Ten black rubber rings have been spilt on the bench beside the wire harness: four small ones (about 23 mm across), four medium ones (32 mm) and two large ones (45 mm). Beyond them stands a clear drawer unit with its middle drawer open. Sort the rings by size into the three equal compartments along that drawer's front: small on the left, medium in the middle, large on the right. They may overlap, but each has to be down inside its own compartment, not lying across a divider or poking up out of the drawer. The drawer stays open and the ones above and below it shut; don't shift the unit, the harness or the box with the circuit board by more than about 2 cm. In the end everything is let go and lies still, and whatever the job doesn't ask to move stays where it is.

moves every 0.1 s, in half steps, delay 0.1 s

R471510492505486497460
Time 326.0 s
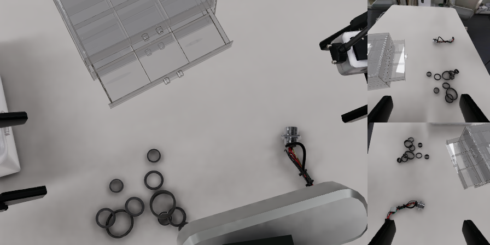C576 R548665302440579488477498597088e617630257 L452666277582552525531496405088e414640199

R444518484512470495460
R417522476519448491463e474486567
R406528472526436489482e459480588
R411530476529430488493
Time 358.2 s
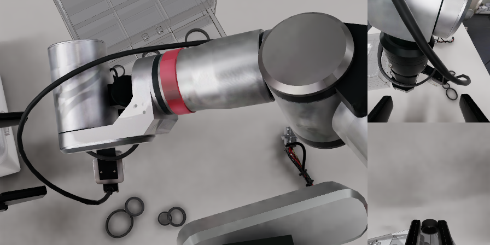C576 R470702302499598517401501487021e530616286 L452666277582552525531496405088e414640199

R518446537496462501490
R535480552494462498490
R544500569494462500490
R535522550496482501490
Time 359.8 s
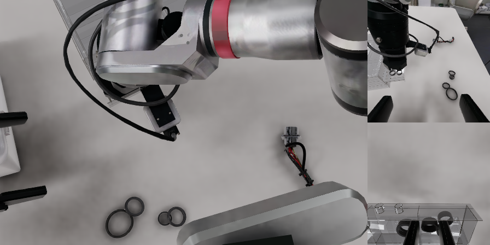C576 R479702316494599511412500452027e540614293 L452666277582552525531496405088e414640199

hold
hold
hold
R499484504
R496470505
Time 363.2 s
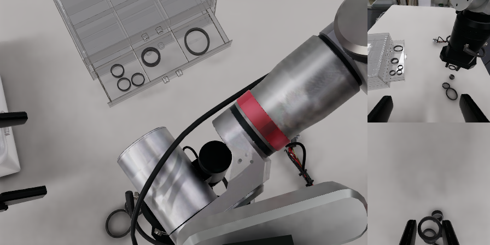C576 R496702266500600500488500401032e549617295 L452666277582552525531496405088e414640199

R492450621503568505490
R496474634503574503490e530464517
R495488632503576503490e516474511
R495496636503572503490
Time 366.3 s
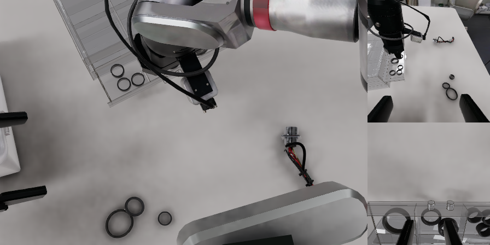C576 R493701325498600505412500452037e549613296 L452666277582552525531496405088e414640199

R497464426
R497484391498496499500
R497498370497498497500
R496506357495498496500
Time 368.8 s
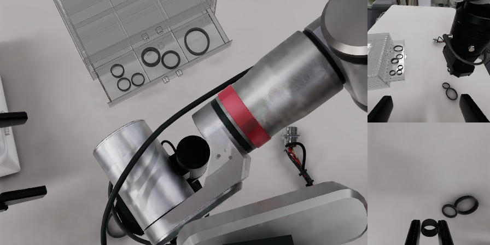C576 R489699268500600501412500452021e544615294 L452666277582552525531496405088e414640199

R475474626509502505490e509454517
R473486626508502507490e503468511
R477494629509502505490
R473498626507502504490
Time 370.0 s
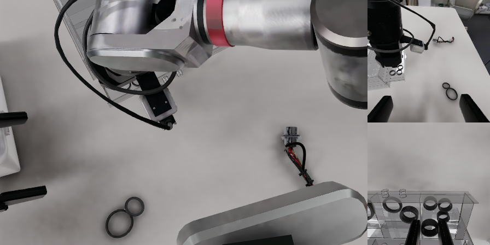C576 R478698319495599510412500452021e538611293 L452666277582552525531496405088e414640199

R493510508
R489522517
R490520512
R494512507
R495504503500500500514
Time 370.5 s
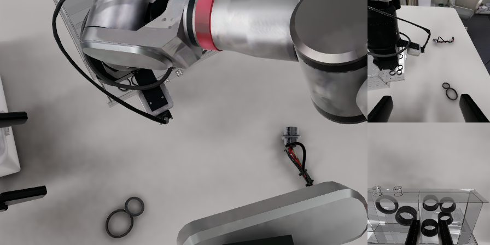C576 R477701321495599510412500452021e535613291 L452666277582552525531496405088e414640199

R498502499502500501505
hold
hold
hold
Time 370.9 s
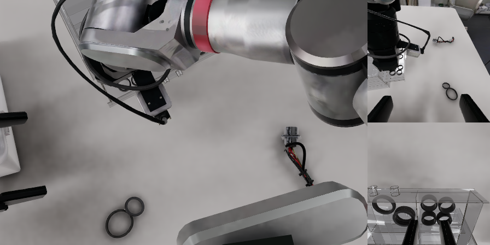C576 R476702321494599511412500452026e534613290 L452666277582552525531496405088e414640199

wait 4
R503486497
R505472491
R508466452498510499520
R512470410498520499520
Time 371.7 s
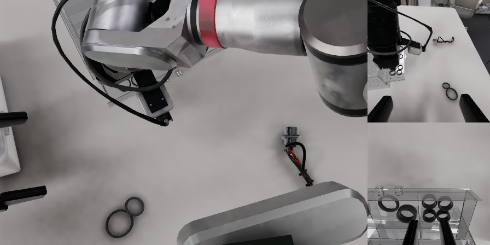C576 R477699318494599510411500455031e537611292 L452666277582552525531496405088e414640199

R507486390496542501510
R503498390494568500500
R501506392492574500500
R500508394491574502500
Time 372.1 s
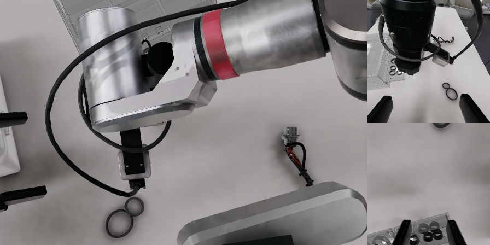C576 R479696297498600508400498494045e540610294 L452666277582552525531496405088e414640199

R499512398491574502500
R499516396489574501500
R500534400491566502500
R500550408494556500500
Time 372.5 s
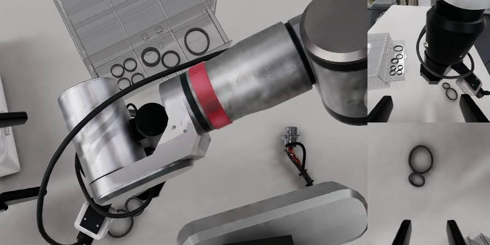C576 R479700275500600502414498551045e537616290 L452666277582552525531496405088e414640199

R502554442496530499500e481528473
R500550477e484514483
R500526500
R500506500
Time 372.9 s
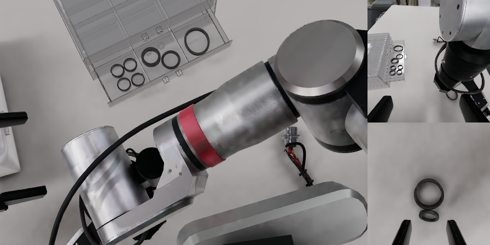C576 R479710265500600500425500566045e534622286 L452666277582552525531496405088e414640199

hold
hold
R498510499
R498520499
R501522498
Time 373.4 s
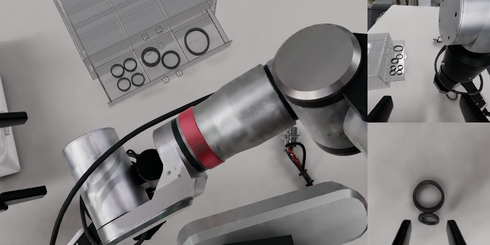C576 R479711265500600500425500566045e534623285 L452666277582552525531496405088e414640199

R501520498
R501512498500498500477
R500504500498498499477
R499472502500500500488
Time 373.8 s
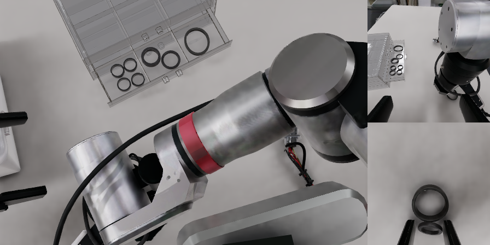C576 R479715265500600500425500566033e534624284 L452666277582552525531496405088e414640199

R499444502500502500492
R505416539502476501492
R514400573506452500492
R520424602508438500490
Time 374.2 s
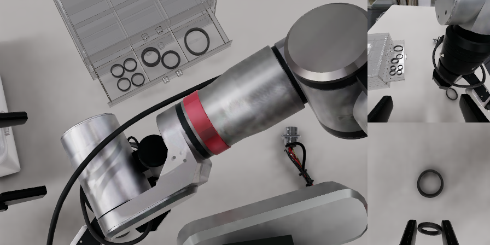C576 R480702270500600501417500555031e537617289 L452666277582552525531496405088e414640199

R522456609508426500490e537434538
R527480614511426499490e537450530
R525490614511426499490
R528496619509428498490
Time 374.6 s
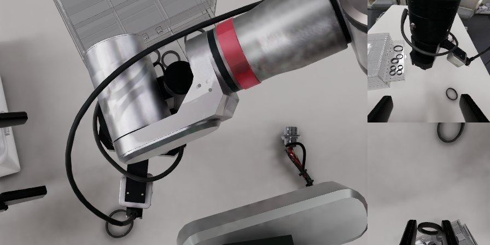C576 R485694292498600507400498501031e544605297 L452666277582552525531496405088e414640199

R528496623509430498490
R519498577504462499490
R516502567502480501490
R520508587502472501490
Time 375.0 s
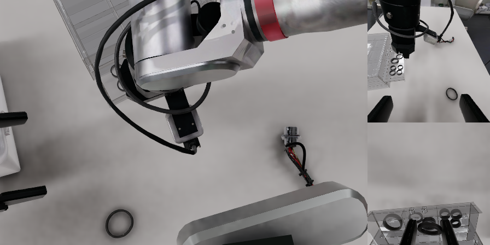C576 R490694313495599510408500460031e551603300 L452666277582552525531496405088e414640199

R520522573502488501490
R509532532
R500522506
R500506500
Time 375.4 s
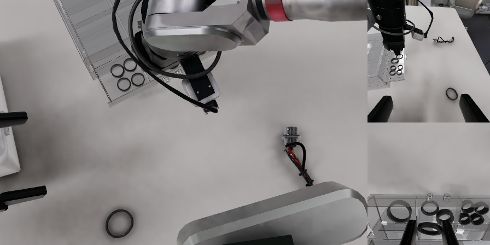C576 R493698325494599510412500452031e551606299 L452666277582552525531496405088e414640199

hold
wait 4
R498512499
R498522501
R501520504
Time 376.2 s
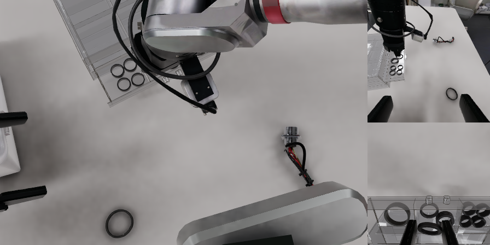C576 R493700324494599510412499452031e551607299 L452666277582552525531496405088e414640199

R501512504
R501506502502500499514
R502504501501500498505
hold
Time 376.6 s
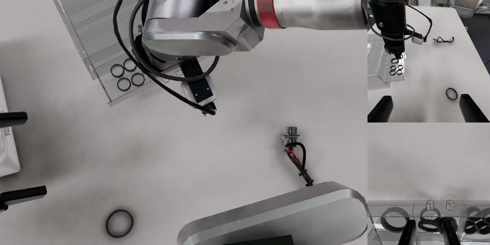C576 R493702325494599510412500452036e550609298 L452666277582552525531496405088e414640199

hold
hold
hold
R499486502
R499472502
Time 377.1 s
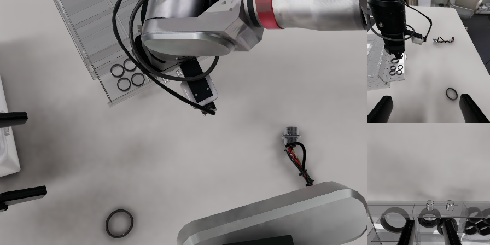C576 R493702325495599510412500452036e550608298 L452666277582552525531496405088e414640199

R489464474501498502525
R481464444502498501525
R473482409499492498514
R466496390497488497500
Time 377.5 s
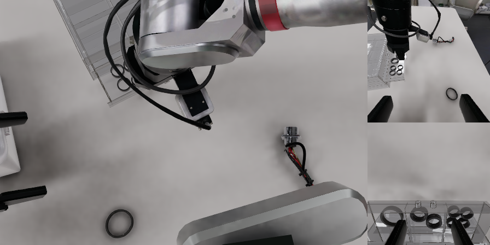C576 R490696316495599510412500452059e550605299 L452666277582552525531496405088e414640199

R461504376495482496500
R460504380495480496500e459522482
R461506378493482494500e453528476
R462510374493482496500
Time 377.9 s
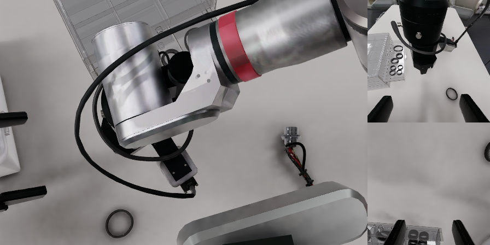C576 R482697291497600505419501442060e542607296 L452666277582552525531496405088e414640199

R461520376495482496500
R464530381495484496500
R471544406497488497500
R481556430497492497500
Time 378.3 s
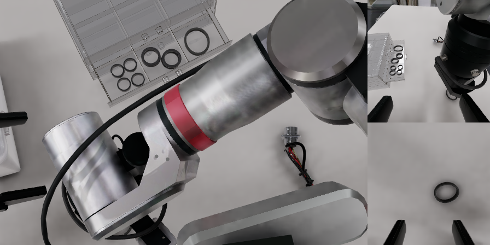C576 R474702265499600501426500433060e530613288 L452666277582552525531496405088e414640199

R490552462
R496544486
R500526500
R501508498e506514495
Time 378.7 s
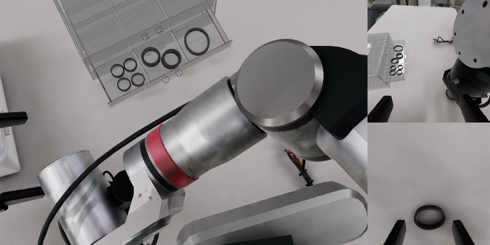C576 R473711258500600499428500431060e526619281 L452666277582552525531496405088e414640199

Re504510499
hold
R501500504
R501500504
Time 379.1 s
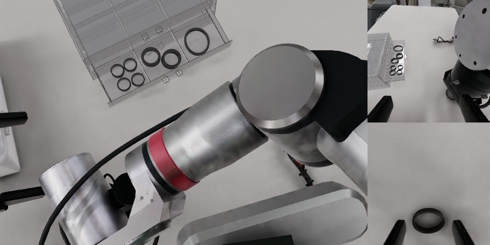C576 R473712258500600499428500431060e526621281 L452666277582552525531496405088e414640199

hold
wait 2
R499512502
R500522500
R501516496500500500477
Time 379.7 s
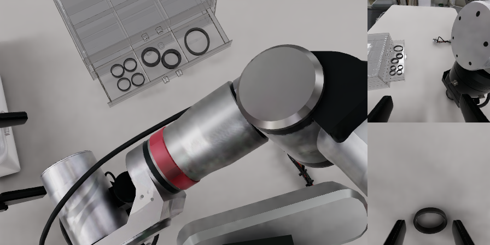C576 R472713258500600500428500431060e526621280 L452666277582552525531496405088e414640199

R501506496500500500477
R500476500500500500487
R502448501500500500491e511482520
R511416534501504502491e530460546
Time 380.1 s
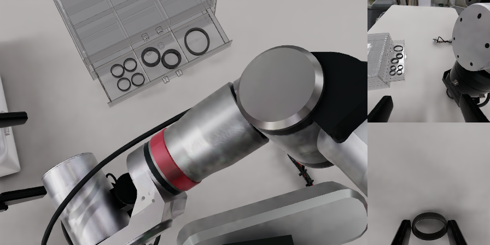C576 R473711258501600500428500431047e527620282 L452666277582552525531496405088e414640199

R523402563501508502491
R538422599505512504490
R545450615505514504490
R553474624505514504490
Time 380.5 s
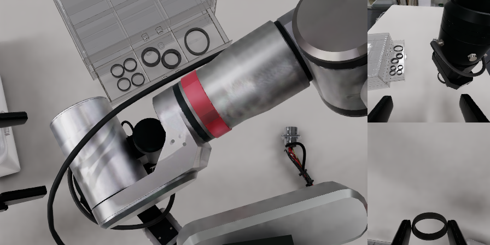C576 R479695274499600502424501435047e537611292 L452666277582552525531496405088e414640199

R551486623507516506490
R553496624505518504490e568476524
R553500626505518504490
R554500628505516504490
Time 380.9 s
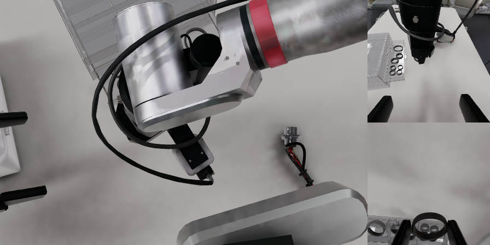C576 R490692301496600507417501444047e552606299 L452666277582552525531496405088e414640199

R555502625505516504490
R550506613503512503490
R544512598499506502490
R526524560
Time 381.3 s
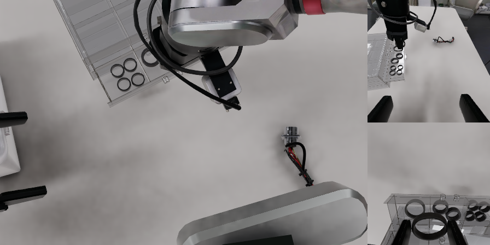C576 R501693326495599511413501451047e560605301 L452666277582552525531496405088e414640199

R512534529
R501524504
R501508498
R497502495
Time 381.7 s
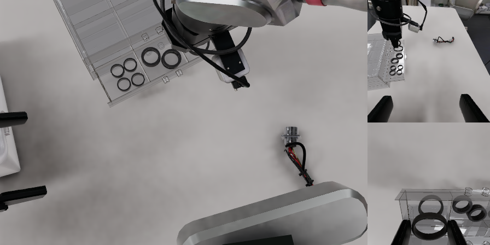C576 R504697333494599511412500452047e560607300 L452666277582552525531496405088e414640199

R497502495
R497502495
R497502495
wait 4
R498514499
R498526501
